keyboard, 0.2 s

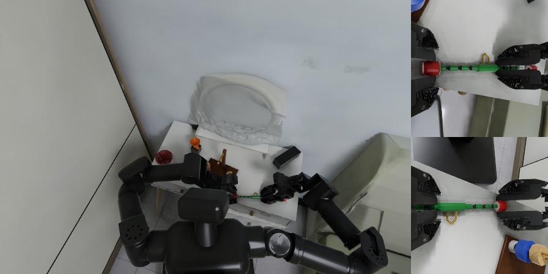R 272 1160 430, -63 78 0, 5 4 100, 9. L 130 1160 437, 61 79 -3, -5 1 -100, 22. Camera 1175, -1 82 57, 100 2 0

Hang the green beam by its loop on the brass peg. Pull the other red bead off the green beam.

R> x9 L> a10 s1 x22
